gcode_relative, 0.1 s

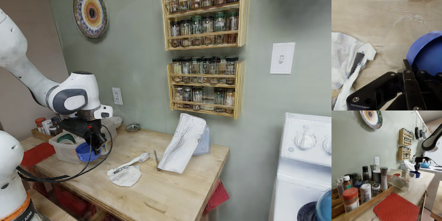R 337 59 98, 1 13 -99, -1 99 13, 4. Camera -72 -591 524, 78 52 -35, 52 -85 -8

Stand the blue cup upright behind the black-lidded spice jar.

G91 G1 X0.3 Y-0.5 Z-0.4 A0.0 B0.0 C0.0 S0.0
